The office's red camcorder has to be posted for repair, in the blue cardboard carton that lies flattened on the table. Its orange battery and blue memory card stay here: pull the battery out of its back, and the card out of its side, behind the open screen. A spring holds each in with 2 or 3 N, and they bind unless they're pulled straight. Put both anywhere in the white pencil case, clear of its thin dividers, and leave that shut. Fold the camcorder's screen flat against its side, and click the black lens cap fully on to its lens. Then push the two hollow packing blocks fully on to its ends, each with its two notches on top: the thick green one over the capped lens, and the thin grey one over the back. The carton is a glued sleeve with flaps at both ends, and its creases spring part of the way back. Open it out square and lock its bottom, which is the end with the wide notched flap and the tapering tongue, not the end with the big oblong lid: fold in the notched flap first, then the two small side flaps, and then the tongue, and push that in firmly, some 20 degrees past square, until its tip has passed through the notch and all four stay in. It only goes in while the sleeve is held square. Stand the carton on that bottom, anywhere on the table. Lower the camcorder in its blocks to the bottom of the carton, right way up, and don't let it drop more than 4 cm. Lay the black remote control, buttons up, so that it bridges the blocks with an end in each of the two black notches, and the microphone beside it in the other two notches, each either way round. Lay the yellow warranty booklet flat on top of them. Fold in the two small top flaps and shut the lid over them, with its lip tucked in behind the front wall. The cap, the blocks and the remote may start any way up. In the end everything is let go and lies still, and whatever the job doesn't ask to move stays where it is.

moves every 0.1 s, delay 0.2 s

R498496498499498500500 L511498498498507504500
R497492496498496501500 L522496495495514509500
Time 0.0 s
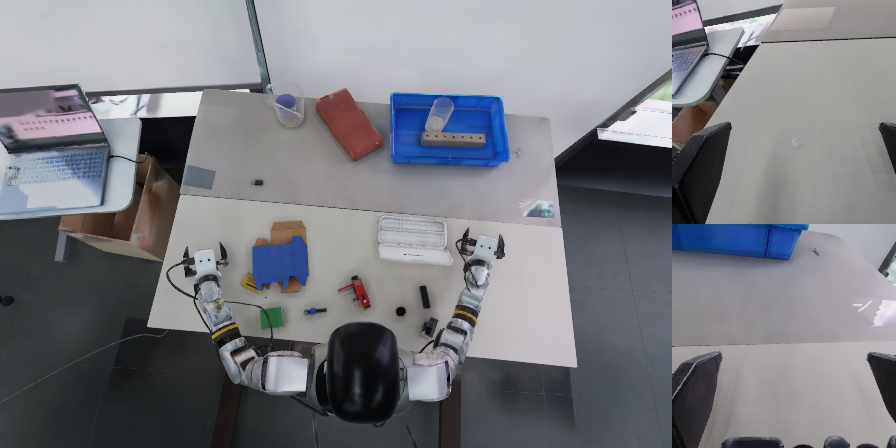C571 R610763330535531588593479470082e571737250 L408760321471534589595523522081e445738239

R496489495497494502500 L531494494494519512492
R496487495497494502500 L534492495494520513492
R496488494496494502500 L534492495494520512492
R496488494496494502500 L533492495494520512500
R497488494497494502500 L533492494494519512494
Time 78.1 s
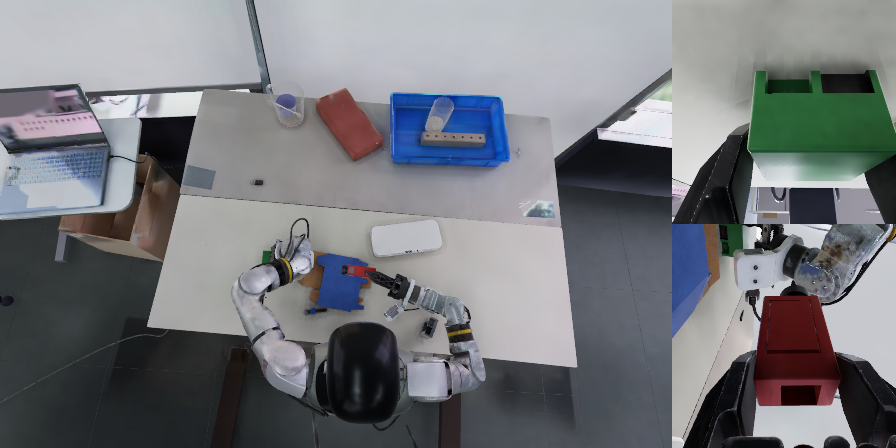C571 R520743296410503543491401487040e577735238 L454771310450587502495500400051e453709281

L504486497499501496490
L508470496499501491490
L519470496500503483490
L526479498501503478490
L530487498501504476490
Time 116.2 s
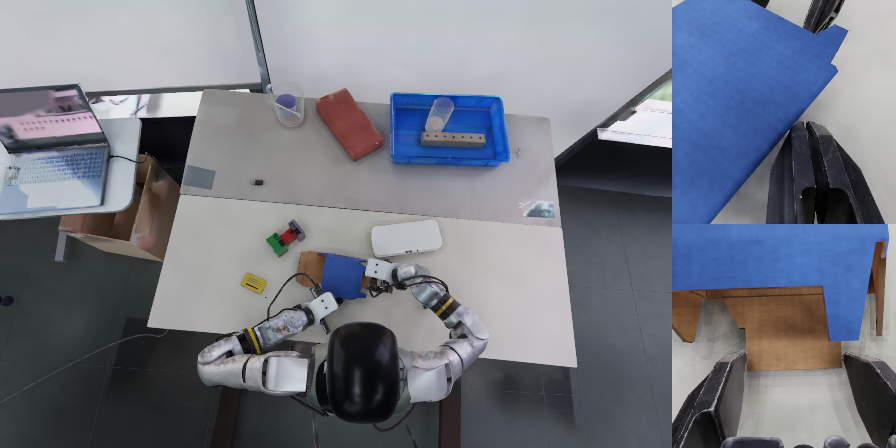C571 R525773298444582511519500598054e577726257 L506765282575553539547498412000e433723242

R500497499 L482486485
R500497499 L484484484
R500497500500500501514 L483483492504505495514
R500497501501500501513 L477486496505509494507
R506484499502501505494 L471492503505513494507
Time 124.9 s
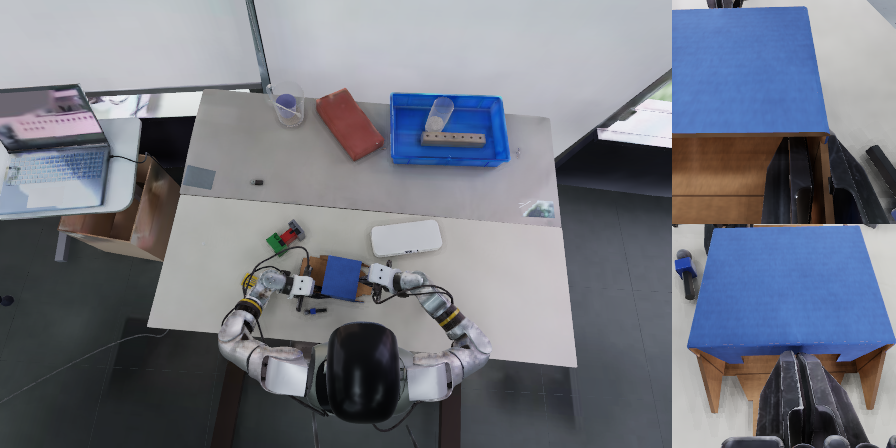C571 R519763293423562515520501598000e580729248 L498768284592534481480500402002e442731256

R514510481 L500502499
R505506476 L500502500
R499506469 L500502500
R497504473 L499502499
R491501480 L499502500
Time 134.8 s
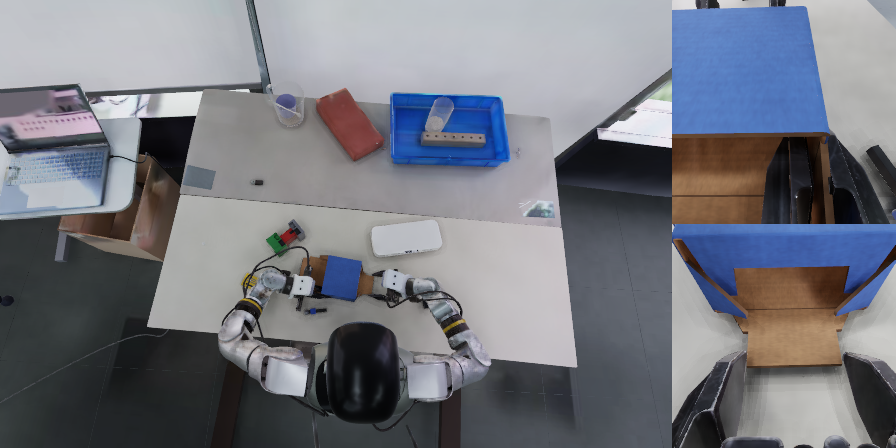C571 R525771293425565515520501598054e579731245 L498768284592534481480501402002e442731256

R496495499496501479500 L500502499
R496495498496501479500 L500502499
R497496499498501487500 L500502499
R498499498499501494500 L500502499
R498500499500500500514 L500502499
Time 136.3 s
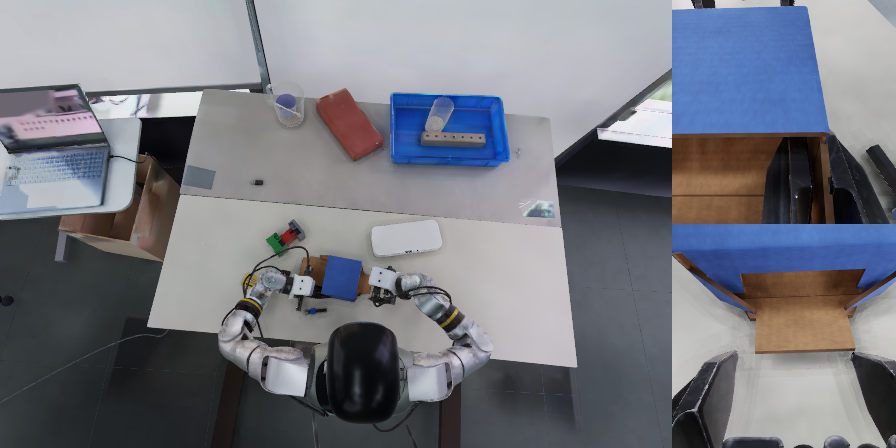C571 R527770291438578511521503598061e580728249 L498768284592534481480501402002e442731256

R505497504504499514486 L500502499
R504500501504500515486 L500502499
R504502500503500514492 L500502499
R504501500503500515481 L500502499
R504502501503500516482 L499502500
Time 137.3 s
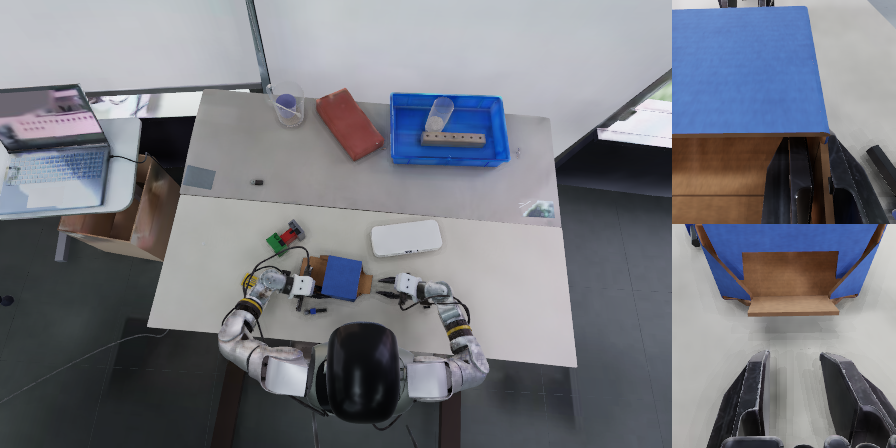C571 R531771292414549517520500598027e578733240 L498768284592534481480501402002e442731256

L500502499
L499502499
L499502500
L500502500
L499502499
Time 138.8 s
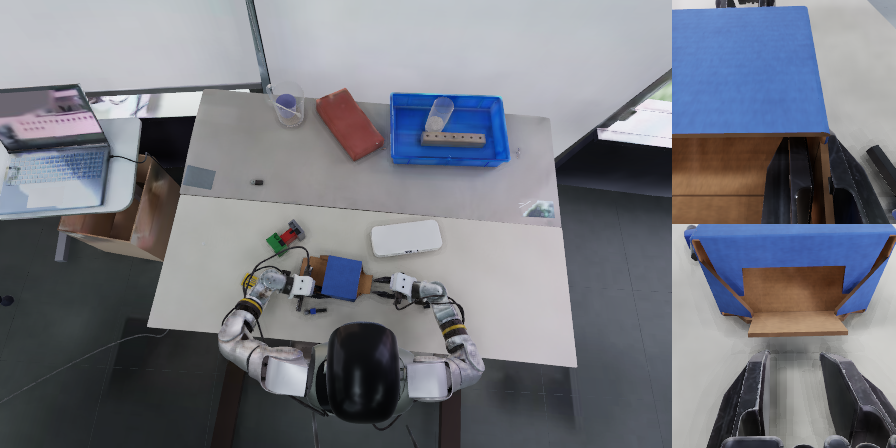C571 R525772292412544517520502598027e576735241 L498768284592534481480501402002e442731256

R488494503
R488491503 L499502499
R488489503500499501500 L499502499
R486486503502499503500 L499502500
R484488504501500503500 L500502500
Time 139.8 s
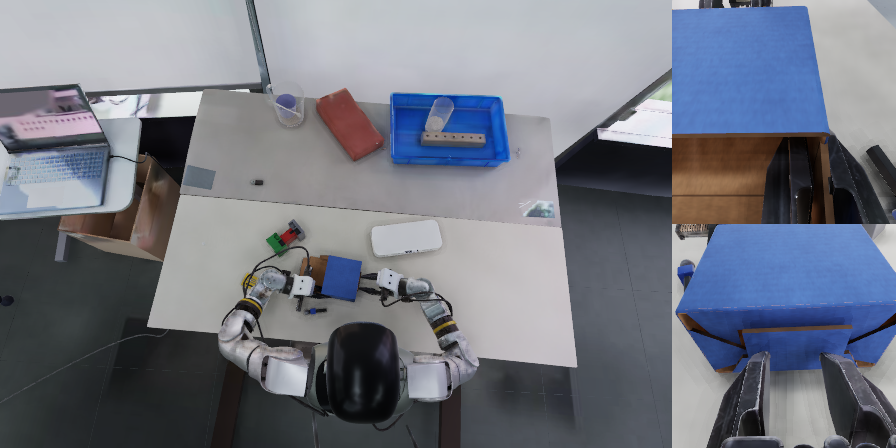C571 R516768294412543518521503598027e573737243 L498768284592534481480501402002e442731256

R485496502 L500502499
R488496501502498502500 L501502499
R500495499502498502500 L501502499
R512494498 L501502499
R520494498 L501502499
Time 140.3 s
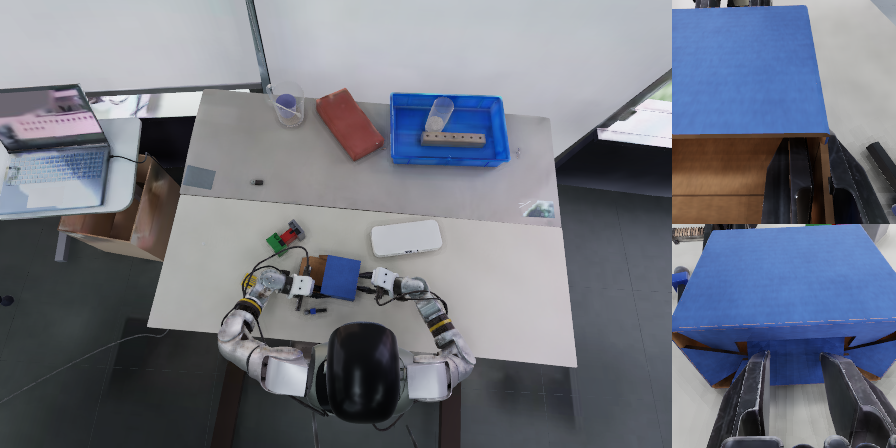C571 R514768295411543518521502598027e573737243 L497768284592534481480501402002e442731256

R524495498 L501502499
R530484498500501497473 L501502499
R536474497500501493473 L501502499
R524476498500500494487 L501502499
R507486500 L501502499
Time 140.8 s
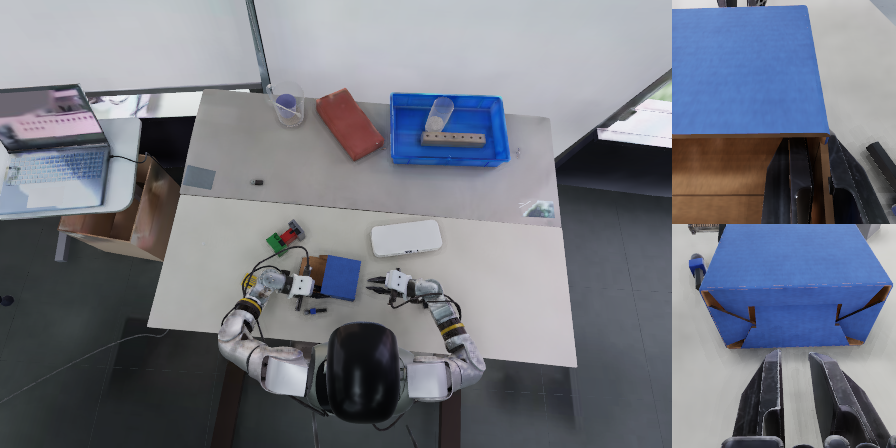C571 R526764292413547517520501598000e577734241 L497768284592534481480501402002e442731256

R500495502 L501502499
R502498503 L501502499
R501498503 L501502499
R501498503 L501502499
R501499502 L501502499
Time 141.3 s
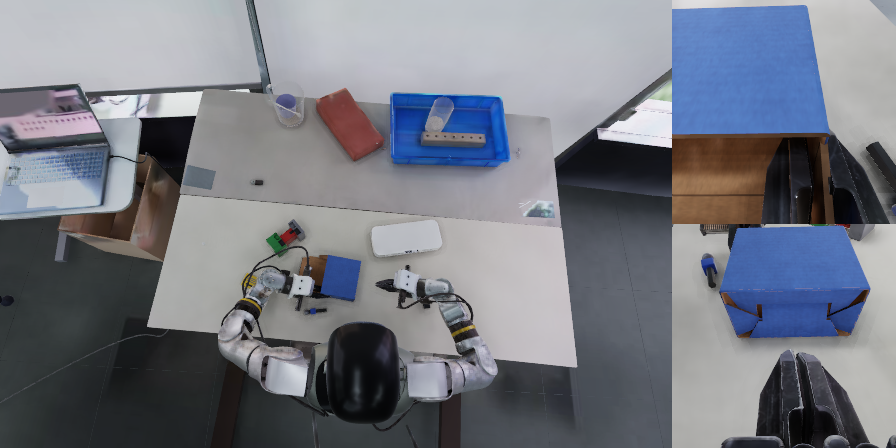C571 R528761291414548517520501598000e581730239 L497768284592534481480501402002e442731256

R500499502 L501502499
L501502499
L501502499
L501502499
L501502499
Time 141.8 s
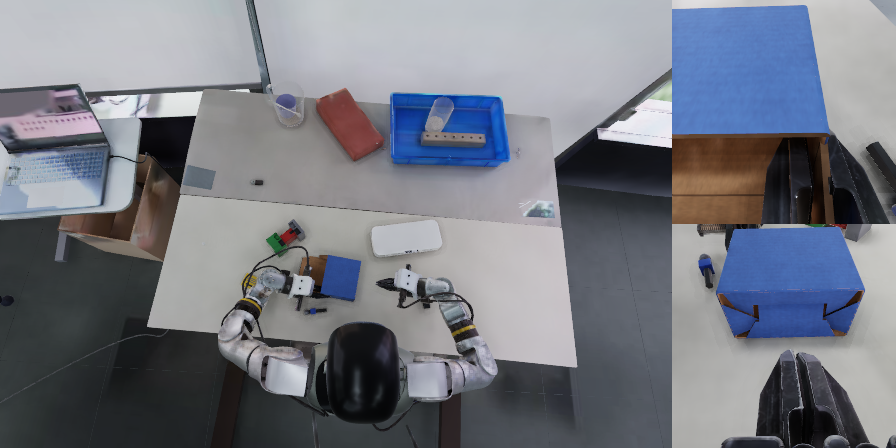C571 R528760292414548517520501598000e581730240 L497768284592534481480501402002e442730256

L501502499
L501494501503503503498
L500486503508507507498
L499484504513511510498
L500485508515512510498
L502485510517513509498
L502485511517513510498
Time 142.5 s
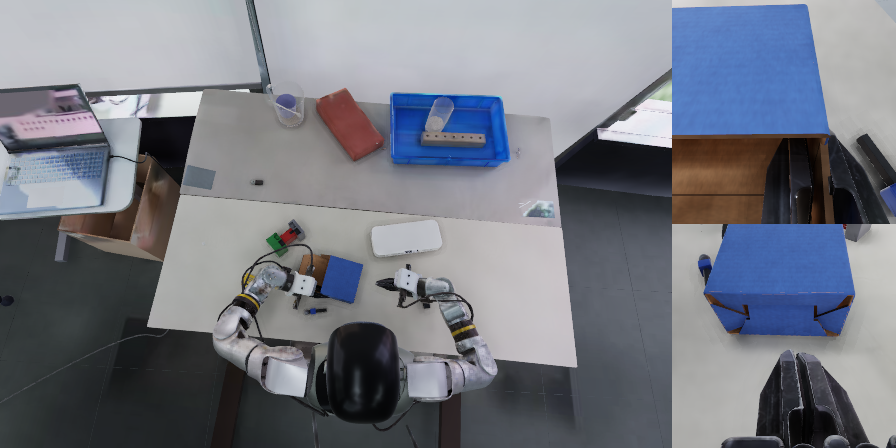C571 R528760292414548517520501598000e581730240 L496766284584548474468506406002e440726258

L501485511518513510498
L502485512518513509498
L502486512518513509498
L502486512518513509498
L502486512517514509498
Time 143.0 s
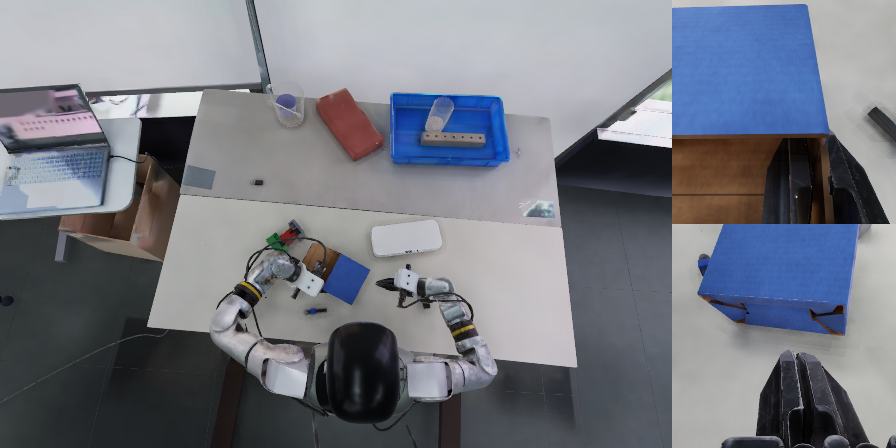C571 R528760292414548517520501598000e581730240 L496763288568568472447520418002e440721264

L503486513517514509498
L504486513517514509498
L504487512518514509498
L505487512518514509498
L505487513518514509498
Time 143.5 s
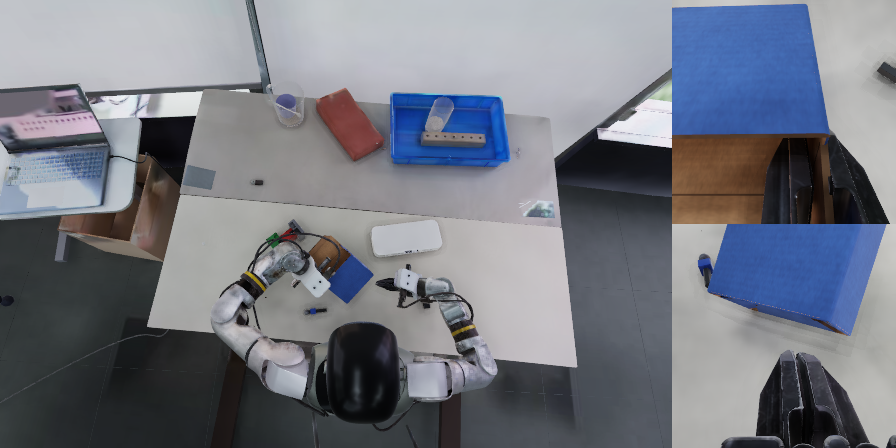C571 R528760292414548517520501598000e581730239 L495760292549584478428525436002e441717269

R508494499 L506488513517514509498
R516488498 L507488512517515508498
R521483497 L507489512517515508498
R521482497 L507489512518515509498
R521481497 L508489512518516509498e508485513
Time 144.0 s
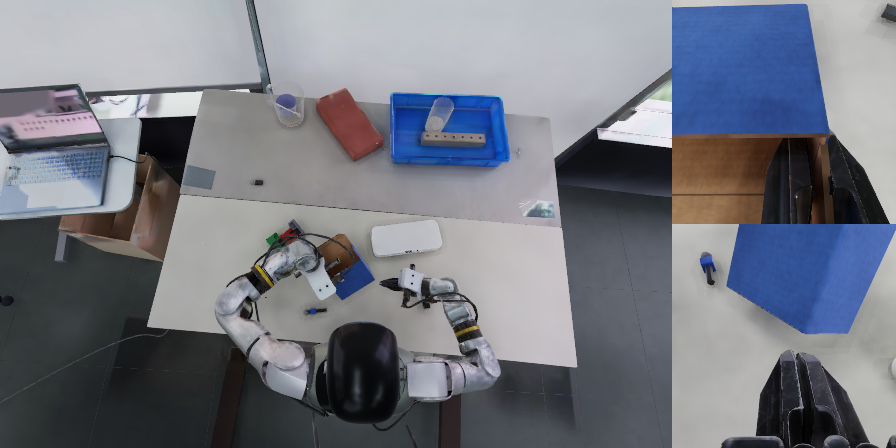C571 R532758291414549517520501598000e583727238 L495758296531595490413524458002e444713273

R522481498 L508490512517516509498e509483513
R508474502500506500500 L508492510515514508498
R493467507499511499500 L508495507513512506498
R483465508498513498500 L508493507512511505498
R480467508497515497500 L508492510513512506498
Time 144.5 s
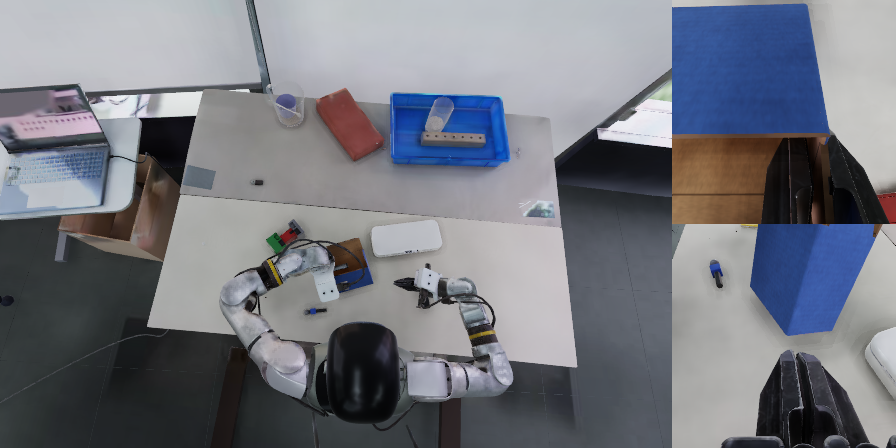C571 R538748292416549522525500597000e586721237 L496757300515599506403516481002e448709278

R479469509498516497500 L510492510514513507498
R483477506497514497500 L509493508512511505498e508487508
R483490506496515497500 L509493508512511505498e508485508
R484499507496515496500 L508494508511511506498
R484505505496513496500 L509496506510511505498
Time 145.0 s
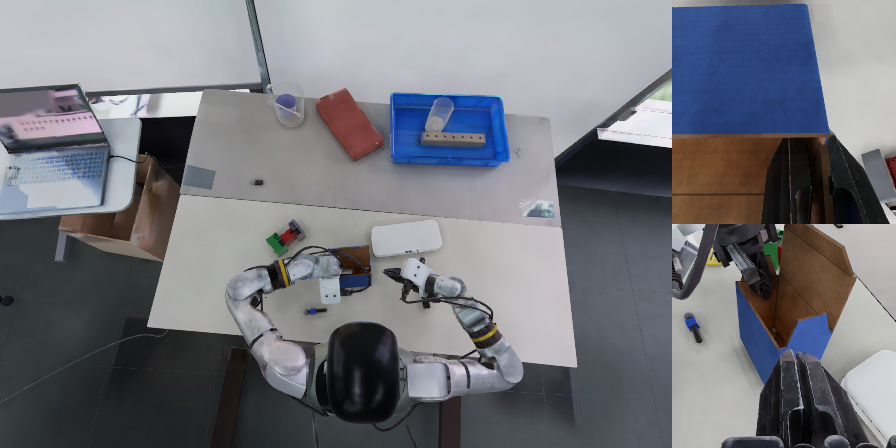C571 R529735297424552539545500589000e588716241 L497756303505597522400506497002e451708280

R489510503495511496500 L508496505508508503498
R492513502495509497500 L507497505506505501498
R494512502496508497500 L507497504504504499498
R494510502497506498500 L506497503503504499498e503491503
R495509502498506498500 L506498502502504499498e504490503
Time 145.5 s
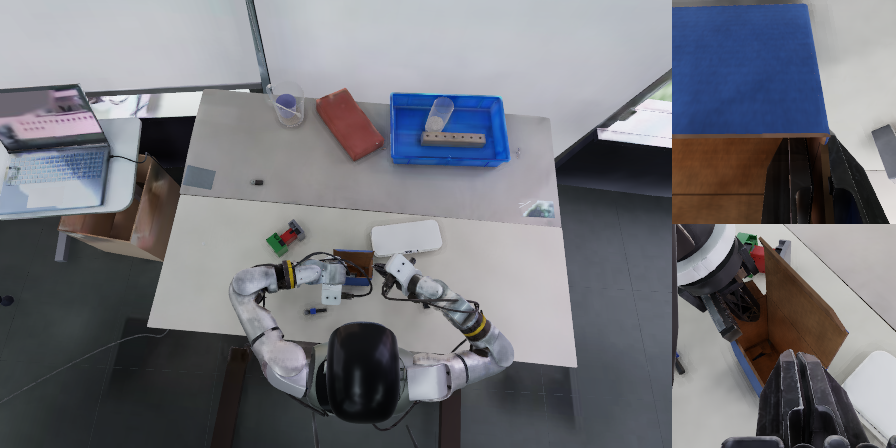C571 R523736299433555549559500581000e586719248 L499757304501595531400499506002e453706282

R495509502498505498500 L505499501502503500498
R495509502498505498500 L505500501
R497507501498504498500 L505500500501503500498
R499506500498503498500 L504500499500503500498
R501504500 L504499498500503500498
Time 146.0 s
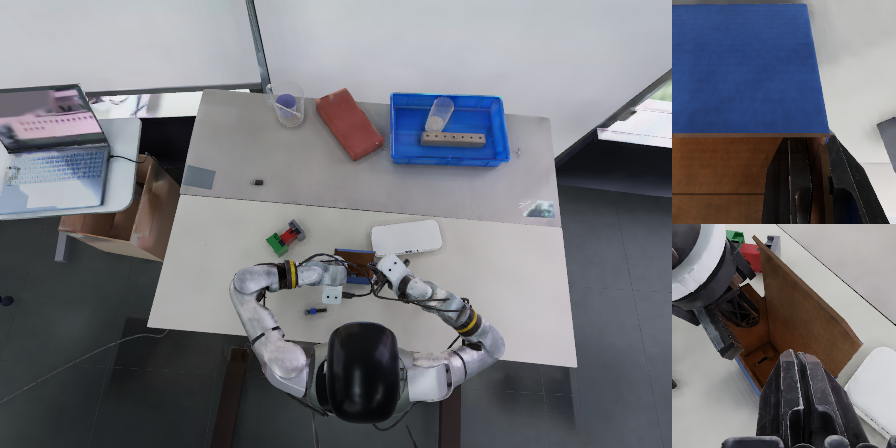C571 R520738301437557553564501576000e583722251 L500757305502594534400499507002e454704282

R500503499 L503499498
R501502500 L503499498
L503499498
L504499498
L503499498
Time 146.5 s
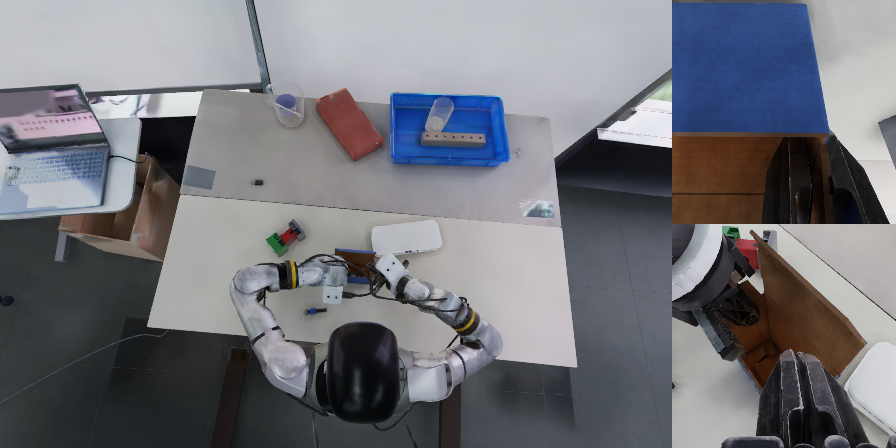C571 R521739301438558553565500576000e583722252 L500757305502594535400499507002e454704282

L503499498
L503499498
L503499498
L503499498
L503499498
L503499498
L503499498
L502500499
L502500499
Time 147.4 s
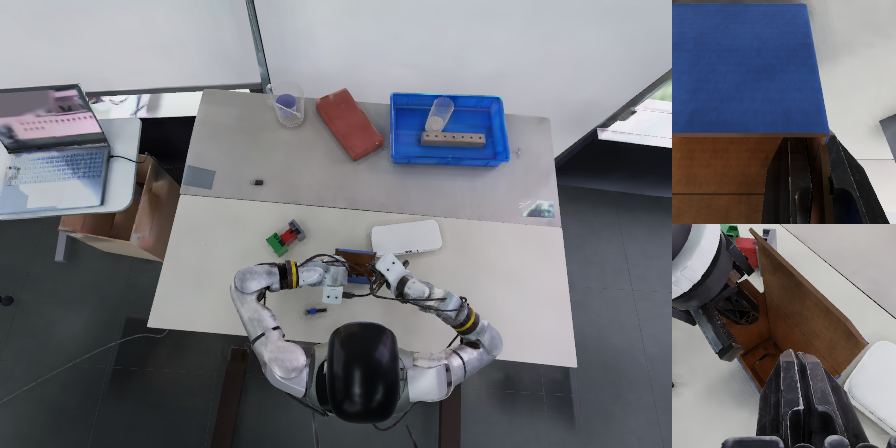C571 R521739301439559553566501575000e583722252 L500757305502594535400499509002e455704282

hold
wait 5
R499500513
R499500525
R500502523
R502506520
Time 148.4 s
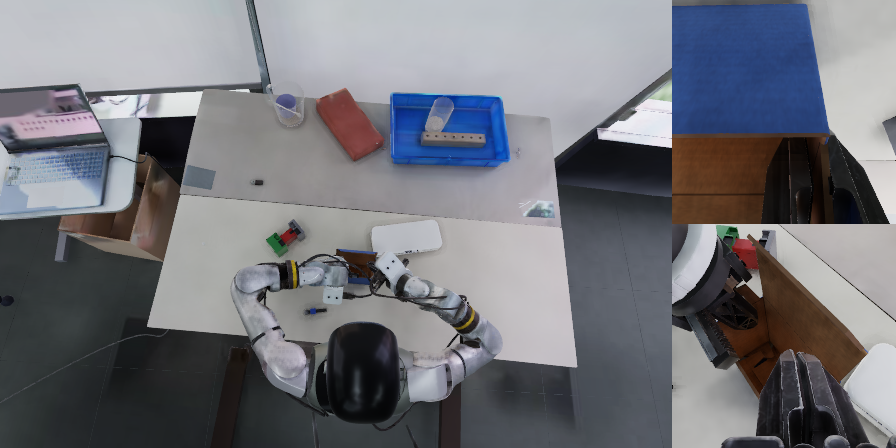C571 R520739304438558553565500576000e582722254 L500757305502594534400499510002e455704283

R501506519
R500504521
R501504517
R500505513
R500505510
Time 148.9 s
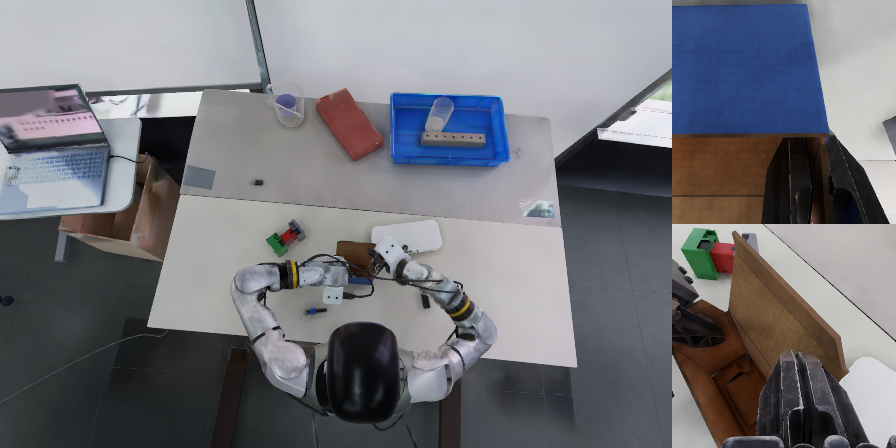C571 R521742312438559552565502576000e580722258 L500757305502594534400499510002e455704283

R500506509
R500505508
R500505508
R500505507
R500503506
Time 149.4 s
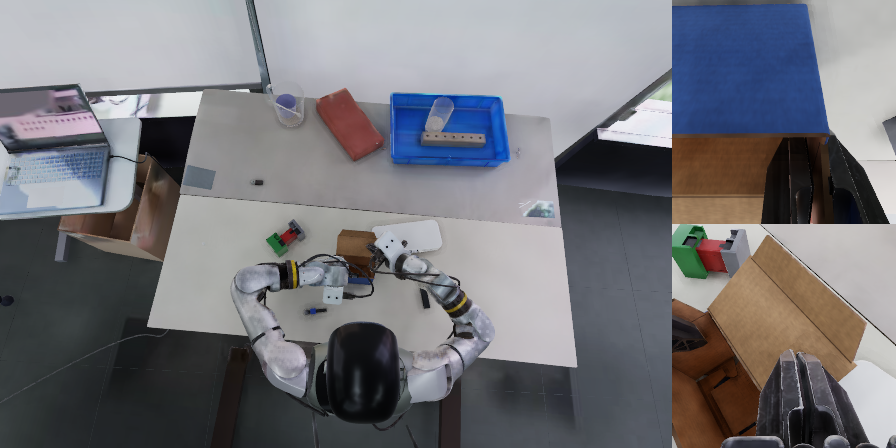C571 R521745315438559552565502576000e579722259 L500757305502594534400499510002e455704283

R499501504
R499499503
R499498502
R499498501
R499498501
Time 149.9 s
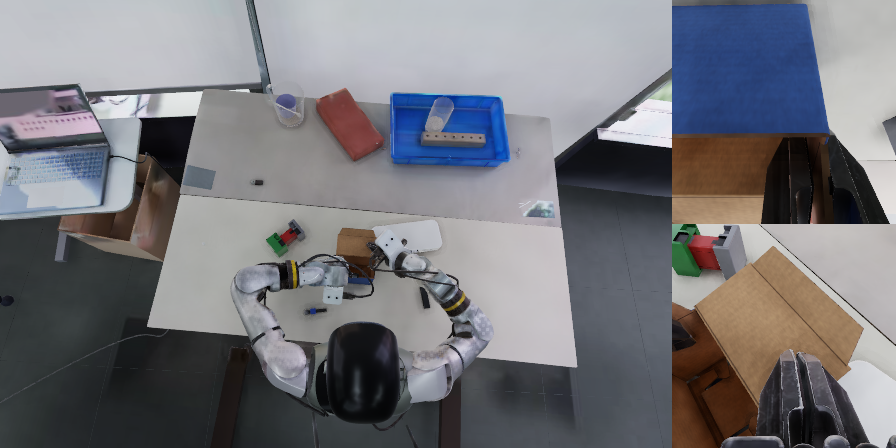C571 R522746316439559552566502575000e579723259 L500757305502594534400499510002e455704283

R499498501
R499498501
R499498501
hold
R504487492
R509476483
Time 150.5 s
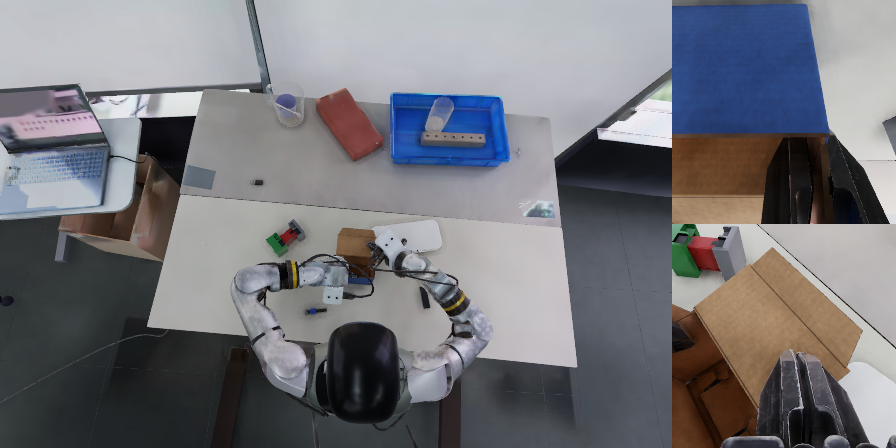C571 R522746316439559552566501575000e579722259 L500757305502594534400499510002e455704283

R511468477 L500500500
R518475475499497500514 L500500500500500500514
R526482475499495499513 L500500500500500500514
R531486477499495498509 L501500500500500500511
R526491483500491498524 L500484497e498485500
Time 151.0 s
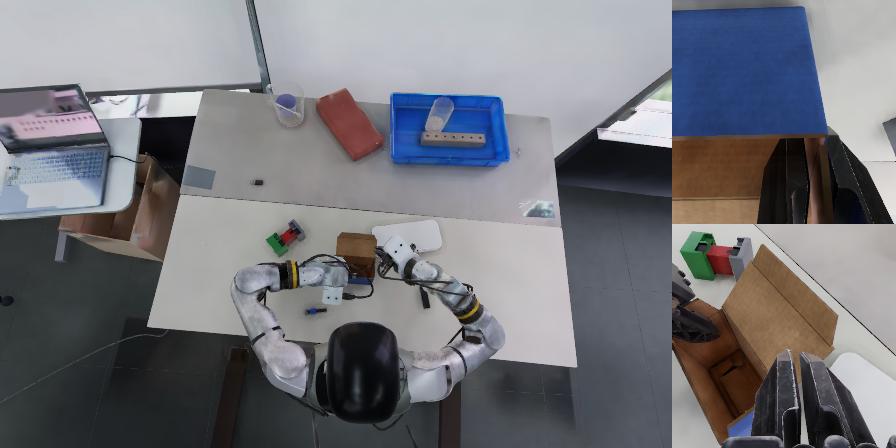C571 R529737308439561551564500576012e584717254 L500758304502594533401498511014e454703282

R523499488499489496523 L499470492e496476499
R525507491500488494514 L497461487
R520506496500492496500 L499474488
R523509494500489495521 L497474491499495498500
R529512491499486493520 L493471494499490497500
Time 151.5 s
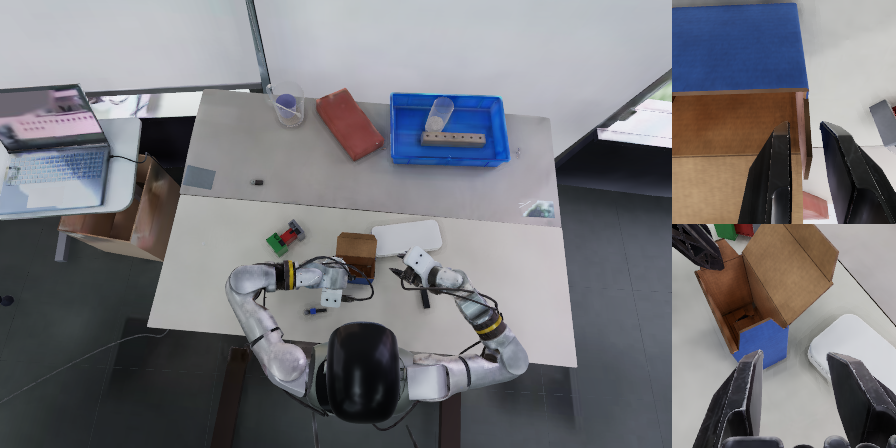C571 R539738301436566540552499585035e590710243 L499747301502594534401498511015e453696282

R528512492499489492512 L493474496500491497500e493476492
R528513491499488492515 L492485500499488496508e494480492
R530516489499485491513 L488495502497483496508
R526516491498489492507 L489500503497484496500
R526519489498487492514 L489498505498484496505
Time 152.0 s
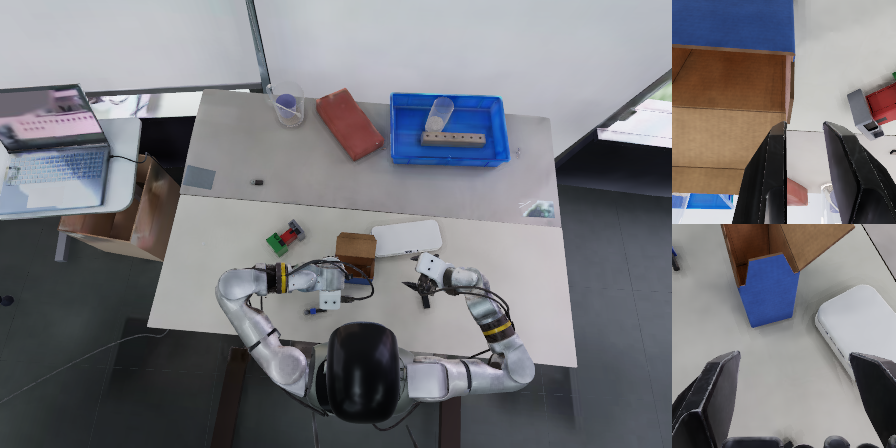C571 R549743296436572526534496594067e590708240 L495739300500595533400502495022e450690279

R528523486497485491513 L487497506498482495505
R524519489497488492507 L489497505498485496500e495492494
R524522487497488492500 L490496507499484496505e496490494
R526524486497485491500 L488498507498481496500
R522520489497488493500 L488500506498484496500
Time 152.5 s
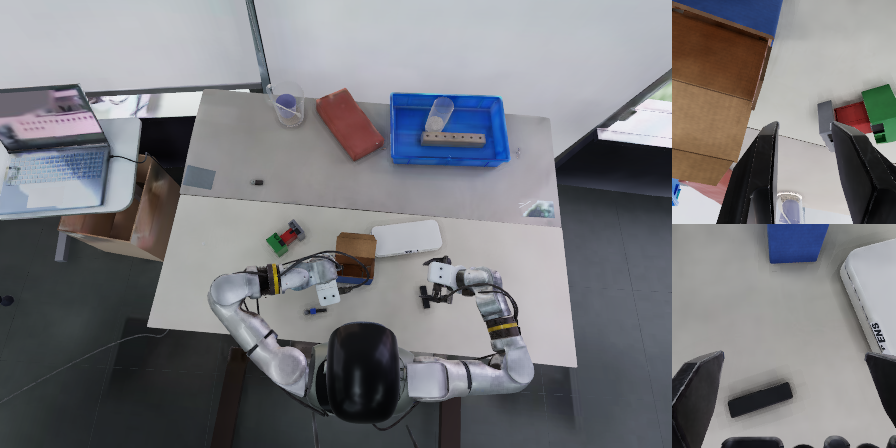C571 R558750291440580511514496599080e590709239 L491738302499595530403507475029e447689276

R524521488497487492500 L489498507499483496500
R527524485496486491500e499500507 L487498507498481495500
R522520487497489493500e500497506 L489498507499484496500
R514512490497494495500 L489498508499483496505
R506505494498499498500 L489498509499481495505e498495496
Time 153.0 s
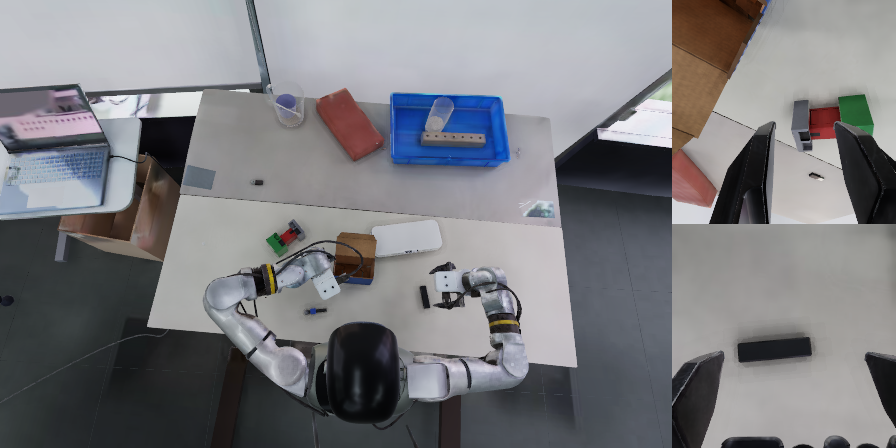C571 R567759286449586497492499600080e590711241 L486738304497597526414510451031e445687275

R504501498 L486499510498476494505e498495496
R504500499 L485500510498475494500
R504500499e501491502 L485502511498475494500
R504500499e501489503 L486502512498475494500
R502500498 L486503513498475494505
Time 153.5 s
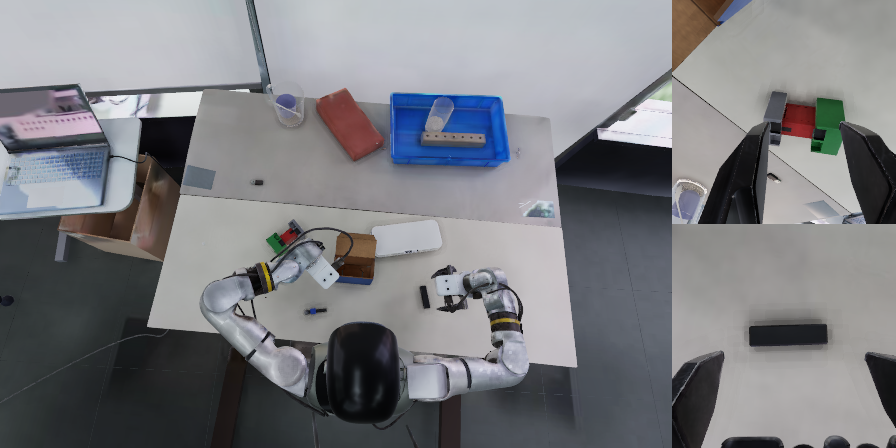C571 R568761285451587495490500599080e590710242 L481738307497598521433514427037e444687274

R499501498 L488503513498475494505
L489503514499476494505
L490504514499476494500
L490504515499475494500
L490505515499475494500
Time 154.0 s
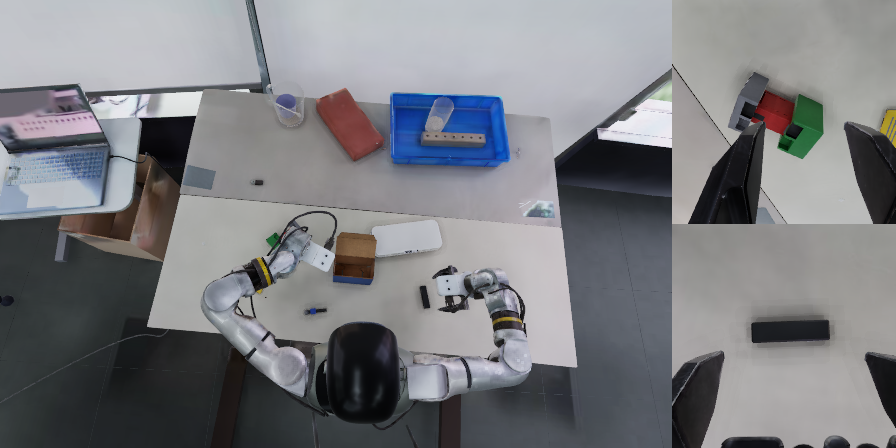C571 R569761285451587495491501600080e590708242 L476741311498599515463513408043e445689274

L490505515499475494500
Re500493503 L490505515500475494500
Re500493504 L490505515500475494500
L490504515500475494500
R500502498 L490504515499475494500
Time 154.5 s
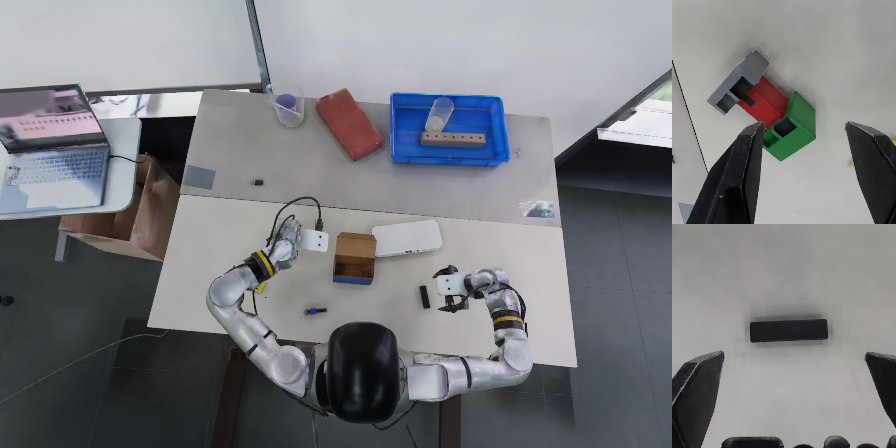C571 R569760285451587495491500600080e590707243 L473745315501599511498511401043e446692277

L490504515499475494500
L489505515499475494500
L489505515499475494500
L489504515500477495500
L491502513500480495500
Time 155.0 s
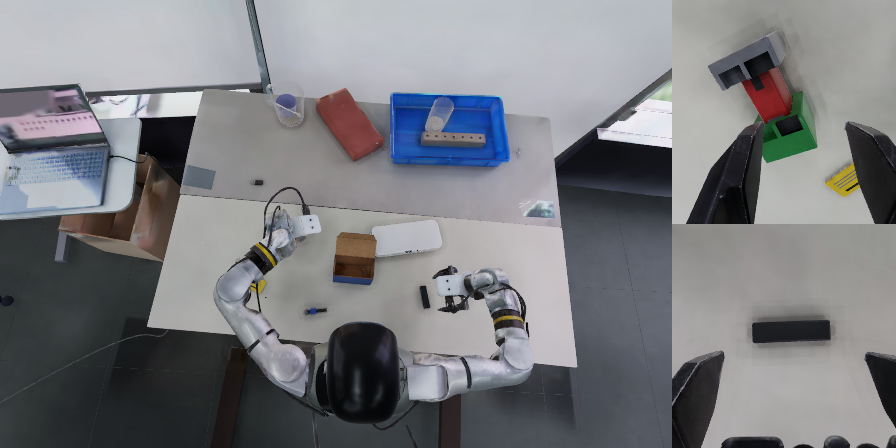C571 R569761284451587495491501600080e590706243 L470749320505600508533506406043e449696279

L492501511500483496500
L494500508500489498500
L494500507500490498500
Re500494503 L494500507500489498500
Re500494503 L493501507500487497500
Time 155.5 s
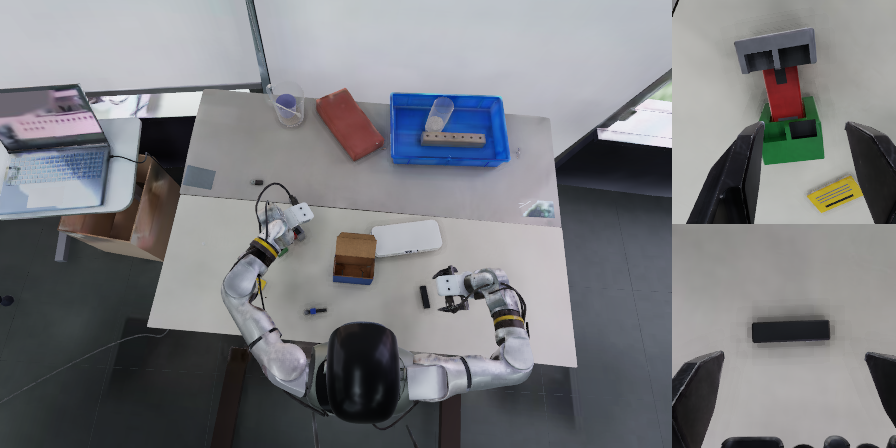C571 R569761285451587495491501600080e590706243 L467751324508599507552502415043e452698281

R499502498 L493501508500487498500
R499503498 L494500506501491499500
L496499504501495500500
L496497502
L497497502
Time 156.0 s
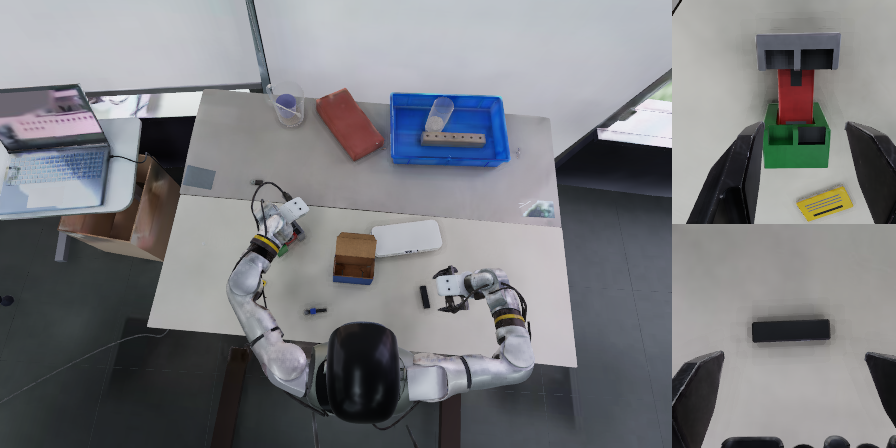C571 R569761285451587495491501600080e590705244 L466753326510599508563499422043e453700282

L497497502
L498497502
L498497502
L498498502
L500498502
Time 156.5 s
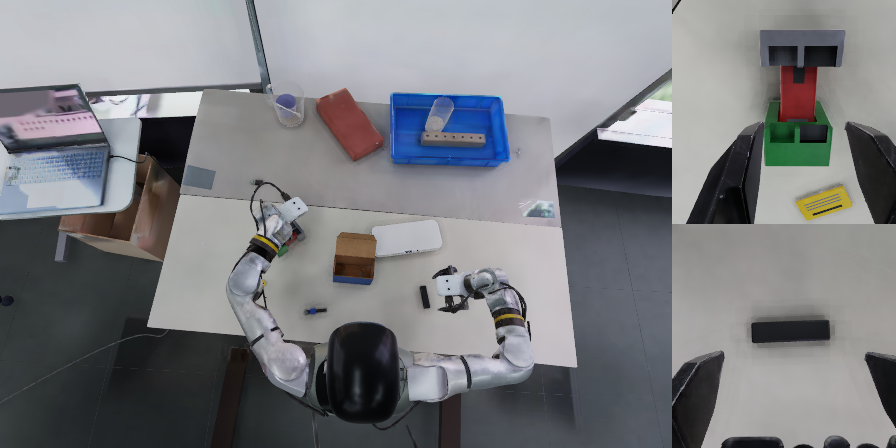C571 R569761285451587495491501600080e590705244 L466752326510599508564499423043e453700282

L500498501
hold
hold
hold
hold
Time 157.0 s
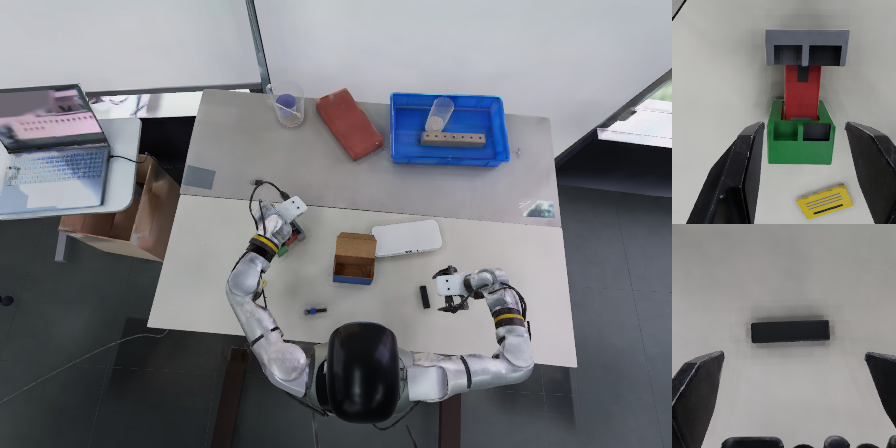C571 R569761285451587495491501600080e590706244 L466752326510599508565500424043e454700282

R498510499499499506500 L502515502500501500500
R495520499498499511500 L505530504499502499500
R495518499498499510500 L505527503
R496518498499499508500 L501523503
R495520497499498509500 L500524503
R490522497499499507500 L501520501
R491518497499500503500 L499510501
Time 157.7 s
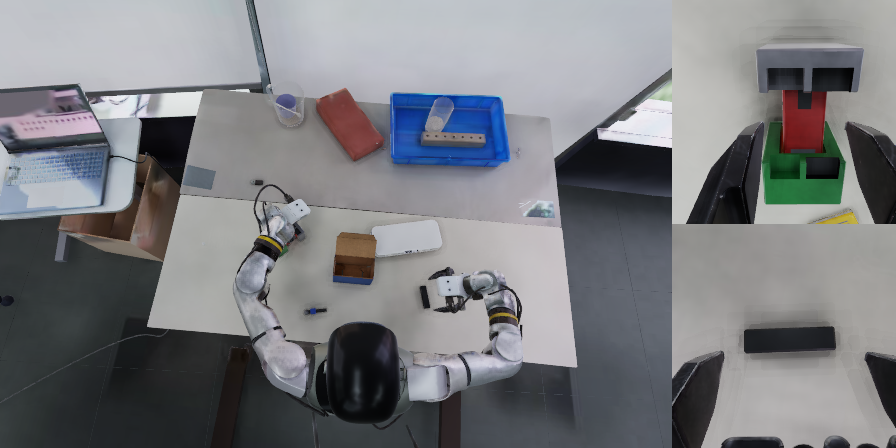C571 R566768285438578493489500599080e588713246 L468762327511599507563499422043e456704283

R495511496 L497503499500500501460
R496507496 L498503498500500501460
R499504496 L499503498499501501470
R498503496 L499503498499500500475
R498503496 L499503498499500500475
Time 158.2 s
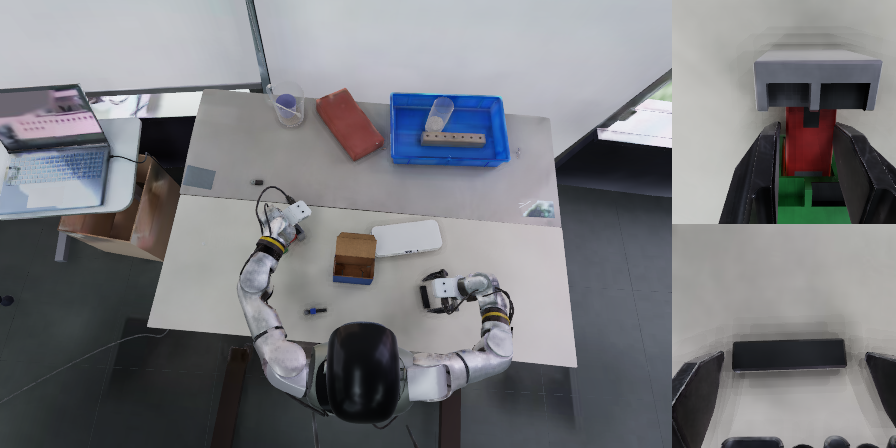C571 R564772285436577494490500600080e586718248 L468764328511599509563500422026e457706283

R498503496 L500503498499501500475
R499502498499499500460 L501488496499502500490
R500502498499499500460 L503473494499504501490
R500501499499499500460e501495504 L506461494499505500490
R502497501499501494460e505485501 L513457493501510499490
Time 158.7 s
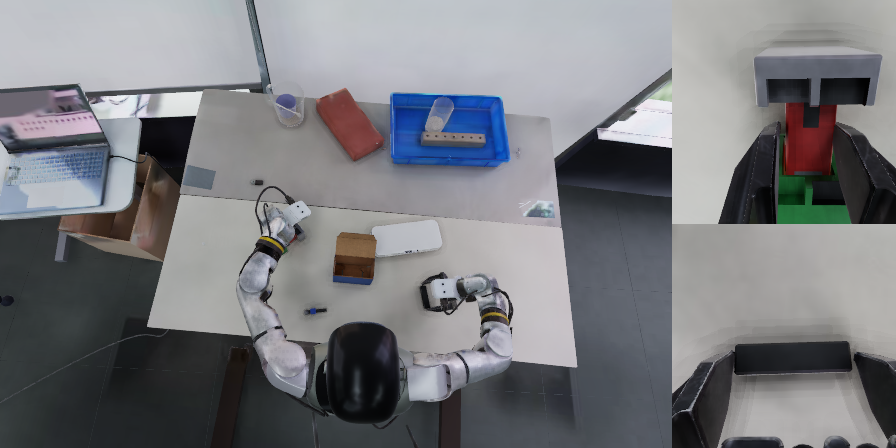C571 R563773284436577493490500599064e586717248 L467761327510599507562499421026e456704283

R503493501498504489460 L516459489501513499490
R503489503499505487460 L518462487501515500490
R500492504499504487490 L521462487500516499490
R502494507499504486490 L519461487500516499490
R503496508500504485490 L517461487501515500490
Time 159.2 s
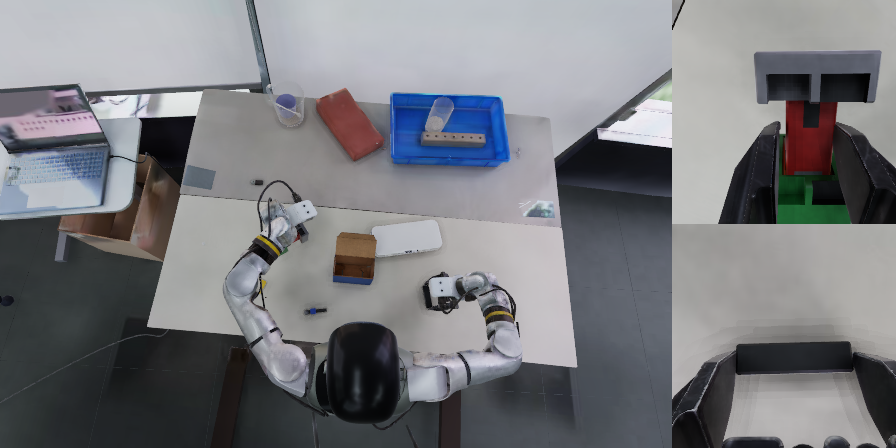C571 R565770284447585493494505600064e588711247 L473745322512599505546499411026e453694281

R504497507500504485490 L521465486501516500490
R505498507500504484490 L525468485501516500490
R504498507500504485490 L526471486501515499490
R505498507500505485490 L530478486501514499490
R506498507500505485490 L536486485501513499490
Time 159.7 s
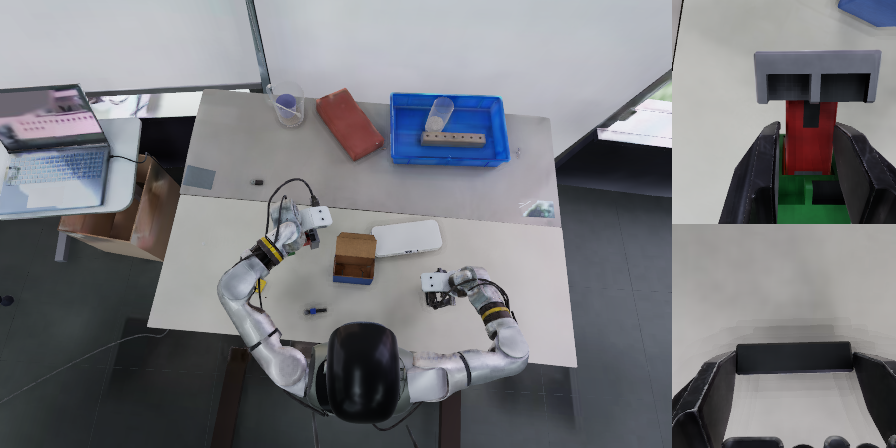C571 R566770287467594493501508600064e589706248 L481731315512599501525498403026e454686280

R507498507500505484490 L541489483501513499490e517486504
R506498507500504484490 L542491484502512498490e519487504
R505498507500504485490 L540496484501511498490
R505498507500504485490 L540502484500510498490
R505498506501503489490 L527497492501506498490
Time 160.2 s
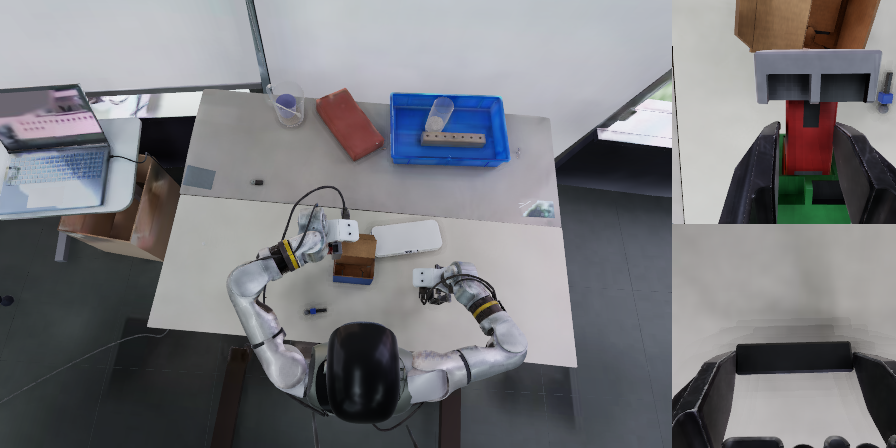C571 R568770288487599491509510599064e588706251 L497729307511599498505498400026e460682282

R505498506501502489490 L528496492501506498490
R504498507501502489490 L528496492502506498490
R503497508501503489490 L533496491502507497490
R504498507501503490490 L528495492502506497490
R504497506501502493490 L519494496502503498490
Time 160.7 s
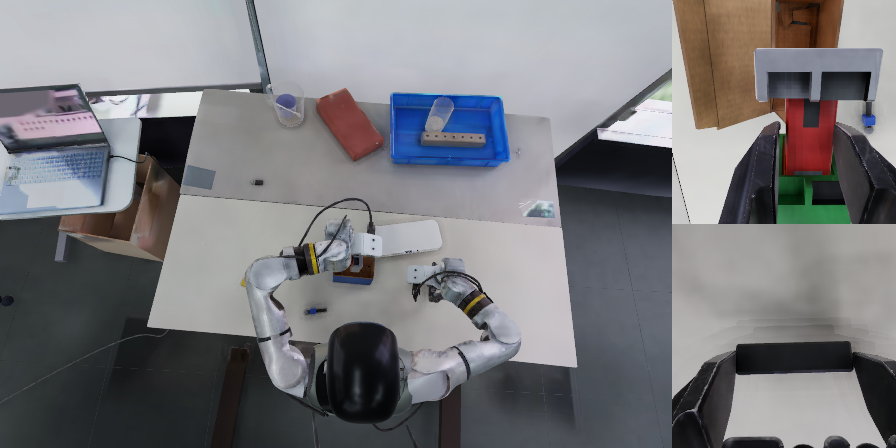C571 R569770289503599489515510598064e586707256 L509731302511599496493497400026e468683284

R504497508501502488490 L511493499502501498490
R505496510501504483490 L505493502
R506497511501505478490 L504494502
R510497509500507477490 L504494502e500492497
R511499509500507476490 L504494502e501492497
